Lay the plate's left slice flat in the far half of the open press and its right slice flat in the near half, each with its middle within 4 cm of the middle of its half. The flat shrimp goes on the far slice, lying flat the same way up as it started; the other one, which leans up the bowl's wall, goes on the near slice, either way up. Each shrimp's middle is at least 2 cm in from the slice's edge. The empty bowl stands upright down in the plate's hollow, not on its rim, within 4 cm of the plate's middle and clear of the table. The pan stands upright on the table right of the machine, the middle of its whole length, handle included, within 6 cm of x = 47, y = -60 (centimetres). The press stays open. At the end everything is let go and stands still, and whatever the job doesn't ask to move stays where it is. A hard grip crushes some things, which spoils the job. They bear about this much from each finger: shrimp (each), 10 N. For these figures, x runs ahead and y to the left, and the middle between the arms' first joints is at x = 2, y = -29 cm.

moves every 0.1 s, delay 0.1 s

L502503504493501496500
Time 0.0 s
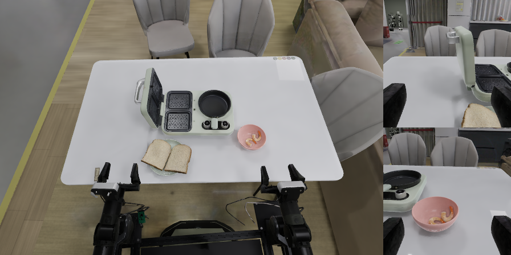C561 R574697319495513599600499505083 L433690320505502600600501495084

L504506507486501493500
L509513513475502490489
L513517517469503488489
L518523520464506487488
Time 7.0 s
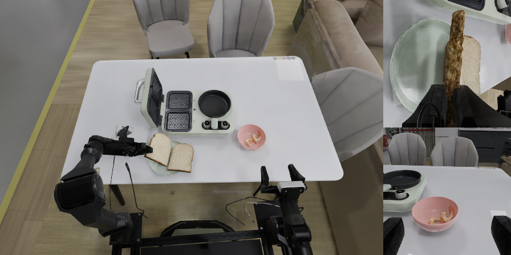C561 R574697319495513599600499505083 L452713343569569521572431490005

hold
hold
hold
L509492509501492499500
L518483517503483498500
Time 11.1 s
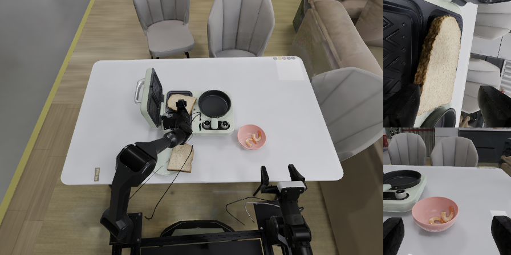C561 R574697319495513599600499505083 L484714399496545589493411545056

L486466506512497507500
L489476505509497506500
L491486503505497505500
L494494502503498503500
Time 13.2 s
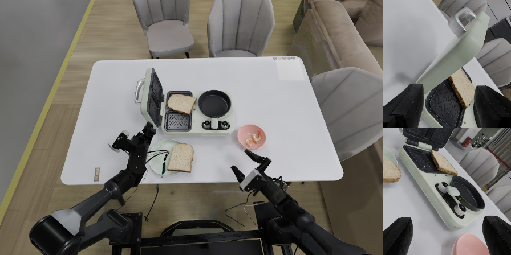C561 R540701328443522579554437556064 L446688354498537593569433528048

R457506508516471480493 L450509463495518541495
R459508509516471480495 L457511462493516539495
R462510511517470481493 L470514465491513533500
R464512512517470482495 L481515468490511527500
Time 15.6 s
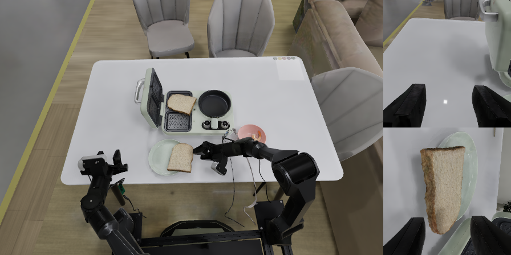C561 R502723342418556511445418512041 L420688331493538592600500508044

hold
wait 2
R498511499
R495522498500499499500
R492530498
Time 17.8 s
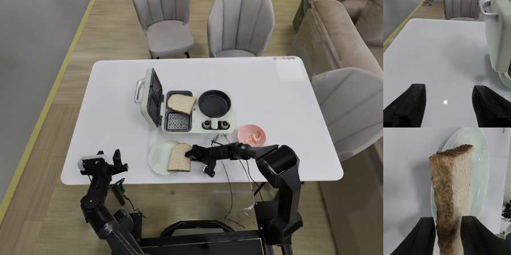C561 R491733343418556513445417513020 L420687331493538592600500508044

R497495496499497505490
R498490496499498510492
R499486496499499515494
R498477498499499516494
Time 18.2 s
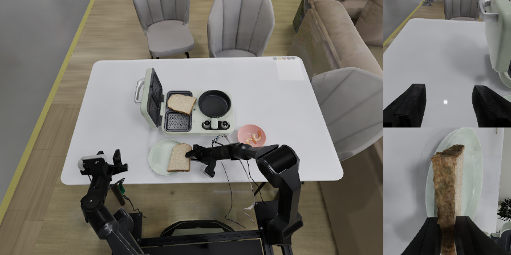C561 R491732343415552512450415514010 L420687331493538592600500508044

R496468500500499515495
R496465501500499510495
R497462500500499507504
R497471499500499505500
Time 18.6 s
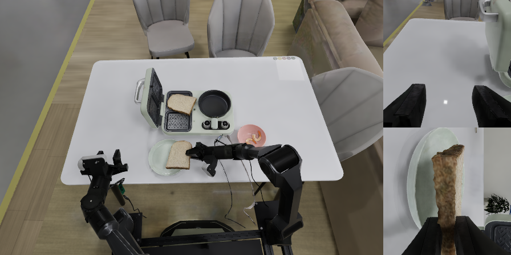C561 R491725344411543514459410515009 L420687331493538592600500508044

R497481499501498504500
R498489499501498503500
R498491499501498502500
R498491499501498502500
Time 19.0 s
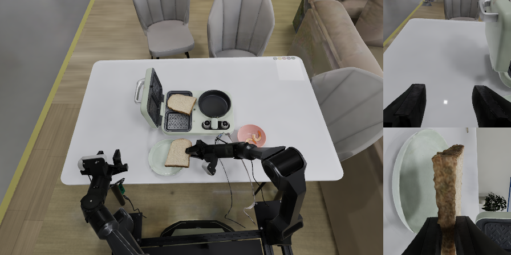C561 R491722344410541514461409516009 L420687331493538592600500508044

R498491499502498502500
R498492500502498502500
R498494500501498502500
R498496500
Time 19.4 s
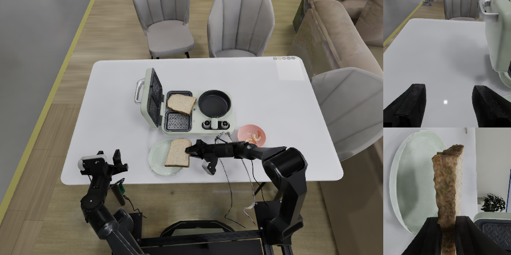C561 R490720344410541514461409515009 L420687331493538592600500508044

R499497499
hold
hold
hold
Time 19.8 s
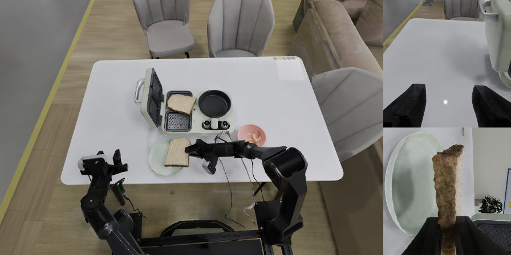C561 R490719344409539513462408514009 L420687331493538592600500508044

hold
R497492510499507497500
R494483520499514493500
R494477530498525489500
R494475535496532487500
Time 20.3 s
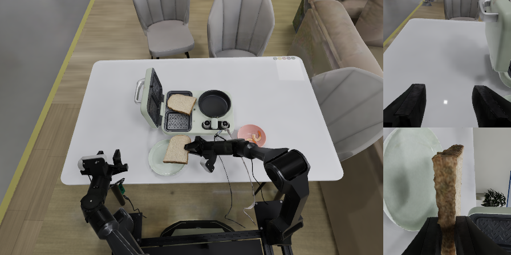C561 R489716347412543520460410518009 L420687331493538592600500508044

R499479536495537487500
R503484535495540488500
R508488535497542489500
R512489535500544489500
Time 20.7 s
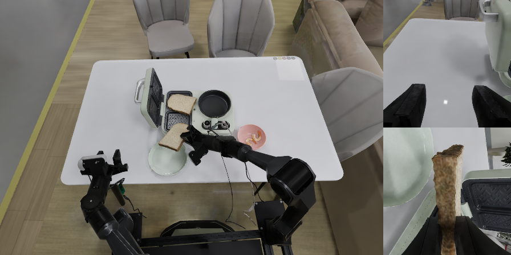C561 R487709357431555547459416536009 L420687331493538592600500508044

R512488533503544491500
R511488533507544492500
R508486532512543493500
R507483531514543494500
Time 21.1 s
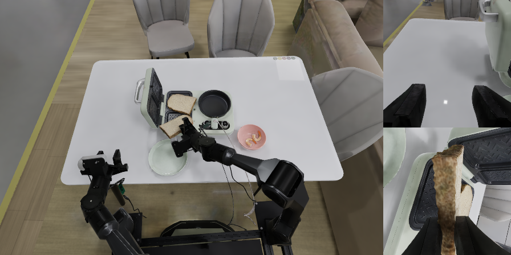C561 R485706365460558571475419553009 L420687331493538592600500508044

R505480527516541496500
R506477525517539497500
R508482522515533498500
R511486520514528498500
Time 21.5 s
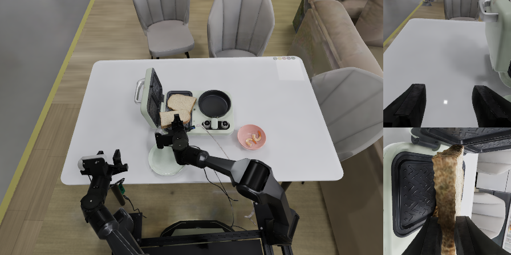C561 R479706372489552585496415552009 L420687331493538592600501508044

R515492518512520496500
R519494516511514494500
R520491513510510493500
R520485513510508493500
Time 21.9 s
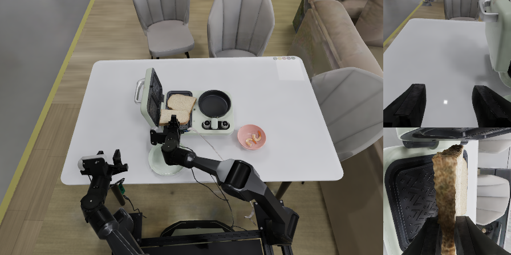C561 R477712376500551586506414550009 L420687331493538592600501508044

R520478517511507493500
R520473521512507493500
R519471522511506493500
R517471521511505493500
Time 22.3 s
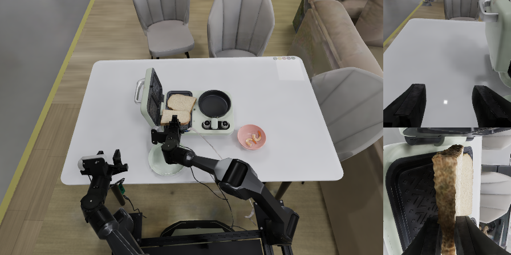C561 R478715378502551586507414551009 L420687331493538592600501508044

R517470517511505492540
R517472514510505492540
R517474510510505492527
R517476508510505492508
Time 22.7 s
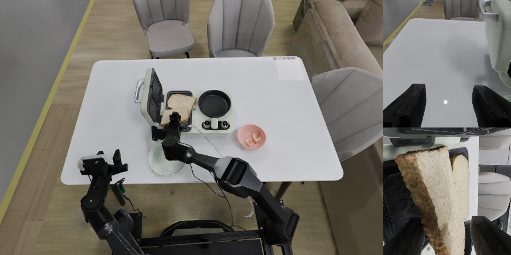C561 R478714382502550587508413550045 L420687331493538592600501508044

R517476504510505492500
R517476502510505492500
R517475497510505492500
R517473494510505492500
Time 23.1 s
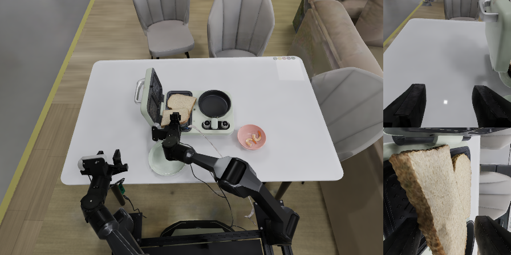C561 R478716381502550586507414550049 L420687331493538592600501508044

R516469489511505493500
R516465487511505493500
R517462488512506493500
R519462490512507492500
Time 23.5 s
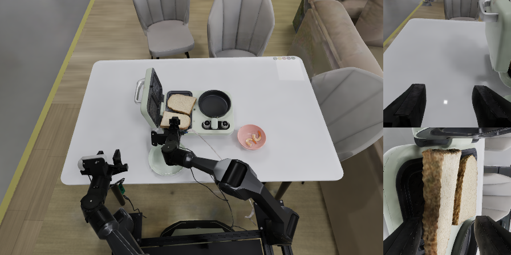C561 R477717376501551586507414551049 L420687331493538592600501508044

R521464496512507492500
R521467501512507492500
R522468504512507493500
R521469506512507493500
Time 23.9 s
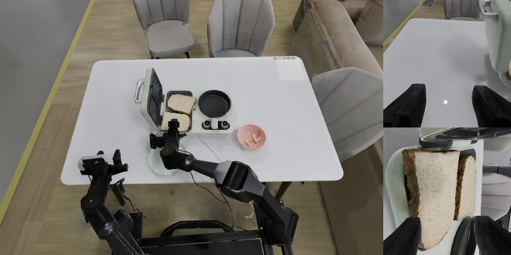C561 R477715373501551586507414551049 L420687331493538592600501508044

R521468506512506492500
R520468506512506492500
R519472506510506493500
R516480504508505494500
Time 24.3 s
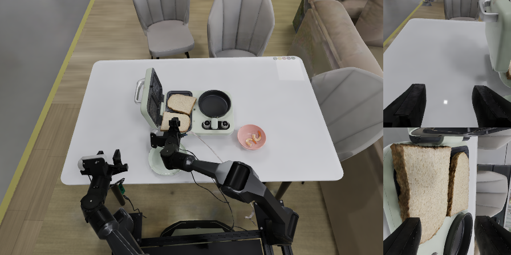C561 R479711373503547588506412547049 L420687331493538592600501508044

R513487503506505495500
R510493502504504496500
R506497501502503497500
R503500501
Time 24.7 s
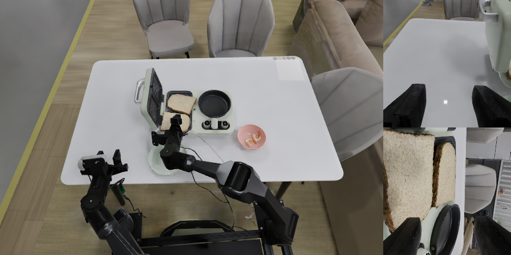C561 R482707374508542590504409542049 L420687331493538592600501508044

hold
hold
hold
hold
hold
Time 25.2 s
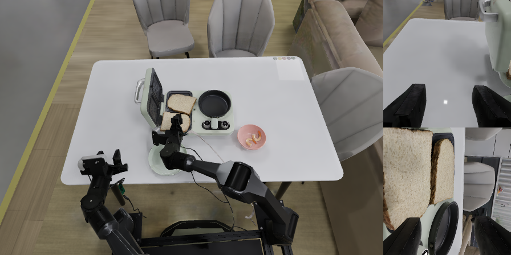C561 R482707374509542590503409541049 L420687331493538592600501508044

hold
hold
hold
hold
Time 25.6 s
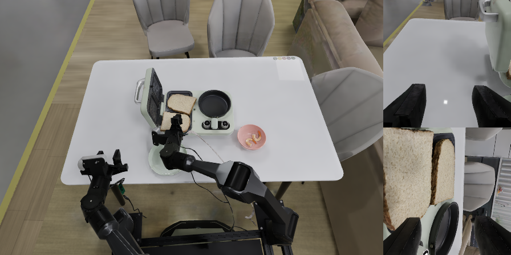C561 R482707374509542590503409542049 L420687331493538592600501508044

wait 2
R512502497496504506500
R524504494492508511500
R541506490487516519500
R552507489484522524500
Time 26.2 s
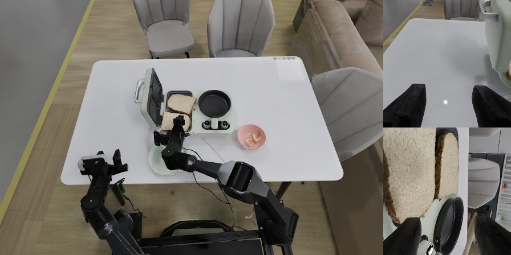C561 R486708372512546588509411545049 L420687331493538592600501508044

R558509489483526527500
R558512488483527527500
R556513487483529527500
R552514487484529527500
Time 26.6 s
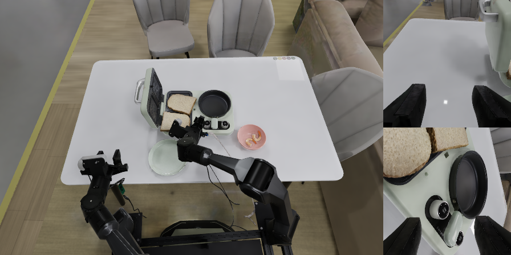C561 R505708369522563575546426549049 L420687331493538592600501508044

R548515487485530527500
R546516487485531526500
R542517488486531526500
R539518488486531526500
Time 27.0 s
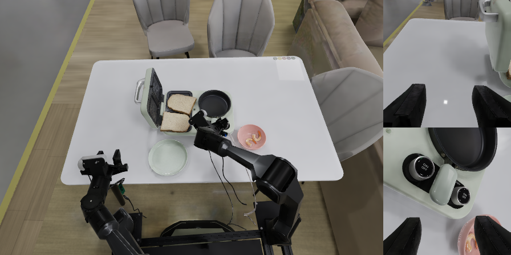C561 R524709365526579556578449535049 L420687331493538592600501508044

R536518489486532526500
R533518491487532526500
R530518493488533526500
R528519494488534526500
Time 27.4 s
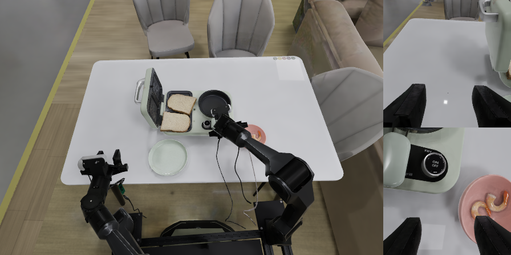C561 R539711363523590536596473507049 L420687331493538592600501508044

R526519497489534526500
R525520499490534526500
R524520502491534525500
R523521504492533525500
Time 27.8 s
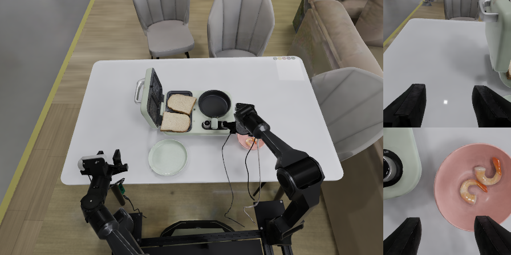C561 R552714362513597519596493472049 L420687331493538592600501508044

R519520505493530523500
R515521506494527521500
R509521507496522518500
R505521507497519516500
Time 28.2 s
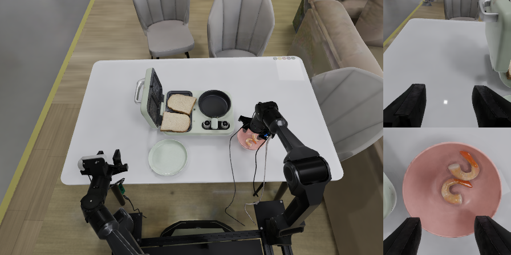C561 R562717362500599511583506444049 L420687331493538592600501508044

R498518507498513513500
R492514507500508510500
R489512507501506508500
R488511507501505508500
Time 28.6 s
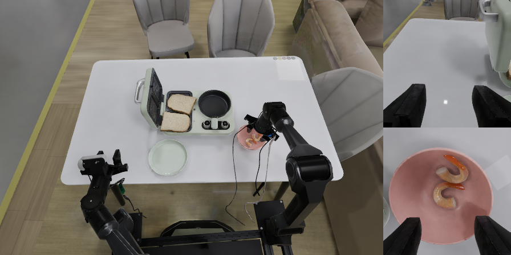C561 R566719362496600508576508436049 L420687331493538592600501508044

R488511507501505508500
R488511507501504508500
R490509505501504506500
R492505503501503504500
